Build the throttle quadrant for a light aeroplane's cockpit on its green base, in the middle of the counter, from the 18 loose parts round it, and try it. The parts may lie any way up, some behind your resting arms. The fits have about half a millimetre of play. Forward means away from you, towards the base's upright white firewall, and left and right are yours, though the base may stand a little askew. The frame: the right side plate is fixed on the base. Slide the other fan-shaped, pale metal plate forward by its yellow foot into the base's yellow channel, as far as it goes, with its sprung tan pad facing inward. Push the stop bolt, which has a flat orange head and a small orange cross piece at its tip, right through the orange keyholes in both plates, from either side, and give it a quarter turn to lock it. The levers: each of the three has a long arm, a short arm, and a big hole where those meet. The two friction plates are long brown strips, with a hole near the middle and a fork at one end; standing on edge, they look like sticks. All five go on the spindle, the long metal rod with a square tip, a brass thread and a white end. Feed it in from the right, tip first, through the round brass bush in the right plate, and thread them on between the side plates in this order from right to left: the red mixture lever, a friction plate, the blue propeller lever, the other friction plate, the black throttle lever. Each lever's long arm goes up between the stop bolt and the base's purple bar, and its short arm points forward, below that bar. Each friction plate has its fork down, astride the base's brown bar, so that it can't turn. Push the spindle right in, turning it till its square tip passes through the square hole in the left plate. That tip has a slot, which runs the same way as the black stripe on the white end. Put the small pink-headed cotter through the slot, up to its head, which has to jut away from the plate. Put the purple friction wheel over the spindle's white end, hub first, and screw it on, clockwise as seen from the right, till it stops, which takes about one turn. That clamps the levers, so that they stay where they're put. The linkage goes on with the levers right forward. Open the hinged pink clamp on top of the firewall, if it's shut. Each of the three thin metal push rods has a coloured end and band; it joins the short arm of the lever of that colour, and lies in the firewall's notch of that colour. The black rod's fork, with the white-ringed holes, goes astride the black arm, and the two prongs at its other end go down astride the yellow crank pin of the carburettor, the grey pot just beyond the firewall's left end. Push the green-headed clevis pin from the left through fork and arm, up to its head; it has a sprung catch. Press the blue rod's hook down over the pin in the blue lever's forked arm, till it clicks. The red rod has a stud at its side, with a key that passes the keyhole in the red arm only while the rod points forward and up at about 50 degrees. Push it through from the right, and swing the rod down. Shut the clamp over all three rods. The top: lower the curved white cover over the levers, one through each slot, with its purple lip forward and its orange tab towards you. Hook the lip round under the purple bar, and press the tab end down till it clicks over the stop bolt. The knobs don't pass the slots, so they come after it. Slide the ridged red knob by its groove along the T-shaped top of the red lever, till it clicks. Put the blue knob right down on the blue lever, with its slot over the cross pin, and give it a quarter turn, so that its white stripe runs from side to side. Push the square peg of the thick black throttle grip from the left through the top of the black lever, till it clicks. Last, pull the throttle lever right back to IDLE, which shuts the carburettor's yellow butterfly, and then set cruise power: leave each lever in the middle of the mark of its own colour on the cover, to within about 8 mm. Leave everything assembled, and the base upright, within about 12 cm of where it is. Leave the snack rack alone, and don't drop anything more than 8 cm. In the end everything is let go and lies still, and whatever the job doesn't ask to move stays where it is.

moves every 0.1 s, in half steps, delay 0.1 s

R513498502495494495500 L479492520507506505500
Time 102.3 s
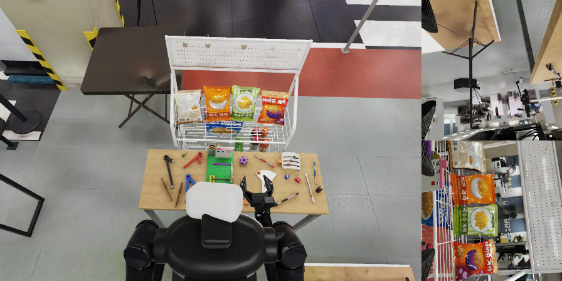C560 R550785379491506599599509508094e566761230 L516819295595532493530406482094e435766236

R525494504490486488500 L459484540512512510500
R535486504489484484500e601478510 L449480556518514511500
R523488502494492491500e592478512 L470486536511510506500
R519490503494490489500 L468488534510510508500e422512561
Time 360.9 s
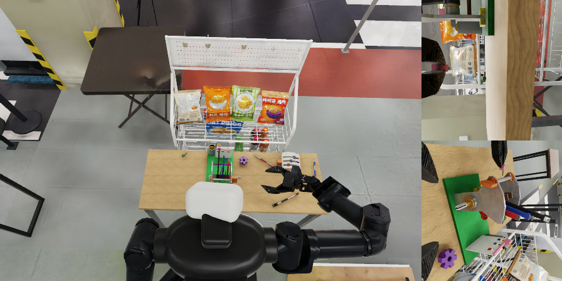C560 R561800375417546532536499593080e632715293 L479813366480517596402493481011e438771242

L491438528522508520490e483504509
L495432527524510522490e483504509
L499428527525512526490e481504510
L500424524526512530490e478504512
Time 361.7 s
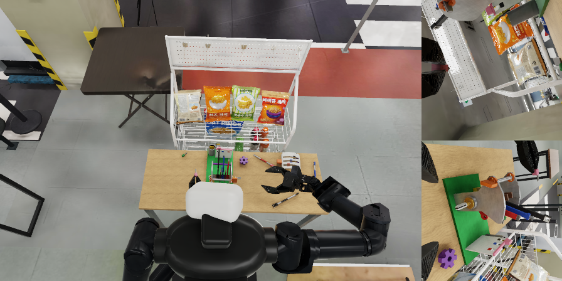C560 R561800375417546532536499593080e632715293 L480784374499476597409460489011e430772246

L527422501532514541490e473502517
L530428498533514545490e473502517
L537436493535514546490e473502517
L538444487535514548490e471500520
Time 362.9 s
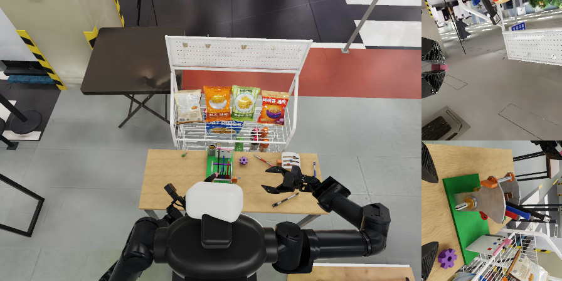C560 R561800375417546532536499593080e632715293 L503765365572461557490412453011e411771256

L503536508538502562490e470492524
L491542518538498564490e468490524
L480544526538496564490e468488522
L468540536540494564490e470488524
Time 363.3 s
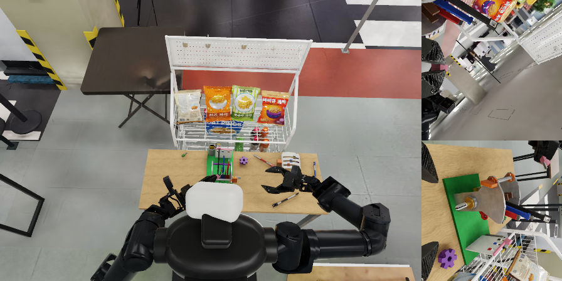C560 R561800375417546532536499593080e632715293 L503774367586485549528433431011e405769261

L456536547542492563490e470486524
L445528555542490563490e470486524
L436518563542488561490e470484524
L427502568544488561490e472484524
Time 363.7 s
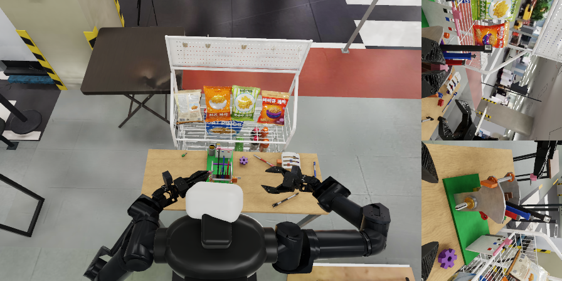C560 R561800375417546532536499593080e632715293 L493783378583512554556476420011e399766265

L420488574545486559490e472482524
L417472576547486556490e472482524
L416456574547486556490e473482521
L414438575549484554490e475480521
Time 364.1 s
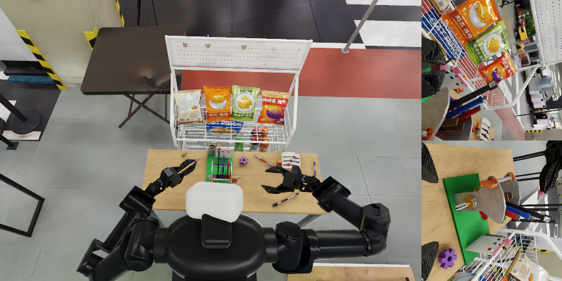C560 R561800375417546532536499593080e632715293 L475781393568525569563529428011e393762269

L415422571550484552490e475480521
L420408564550484550490e475478519
L427394556550484548490e477478520
L433382547551484545490e479478518
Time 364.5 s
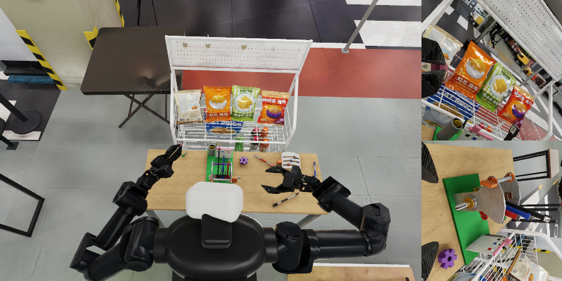C560 R561800375417546532536499593080e632715293 L456762408547518586547578458011e387757274

L442374537551484545490e479478518
L450370528549486544490e481478518
L462364517548488540490e483478517
L469362506550488538490e483478515
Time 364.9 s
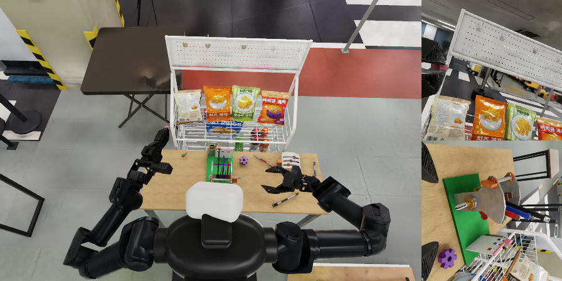C560 R561800375417546532536499593080e632715293 L445739414535501594524596490011e384754277

L479364496547488536490e484478513
L488370488545490534490e484480515
L496370478545492532490e486480513
L503378471542492531490e488480510
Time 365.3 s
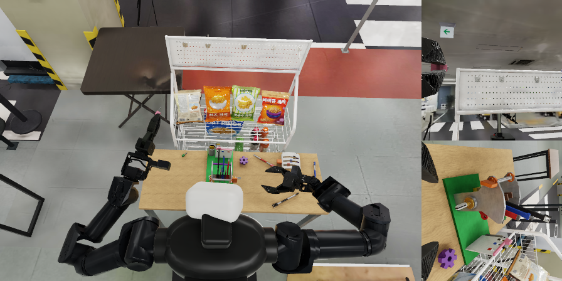C560 R561800375417546532536499593080e632715293 L441711413529477593498597524011e380749279

L510386466542492529490e488482510
L513396461539494525490e490482510
L517408458535494524490e489482508
L519416458533494522490e491484508
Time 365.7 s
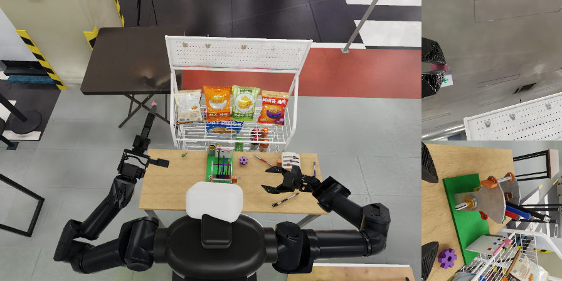C560 R561800375417546532536499593080e632715293 L442689405531457585476583550011e378746281

L521424460530496521490e491486508
L519434460528498519490e493486507
L519444462525498516490e493488505
L518456466521498512490e495490505
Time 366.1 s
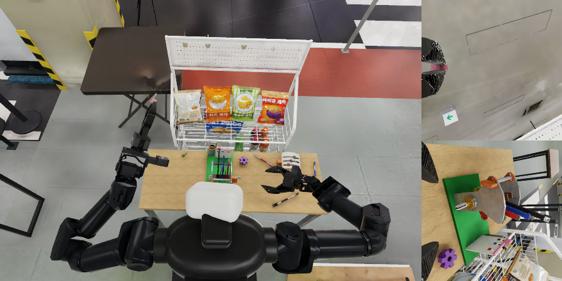C560 R561800375417546532536499593080e632715293 L446674397535445576463566565011e376743283

L519464470516498511490e495492505
L516472477514498510490e497492505
L511480484509500506490e497494505
L506488491505500503490e498498502
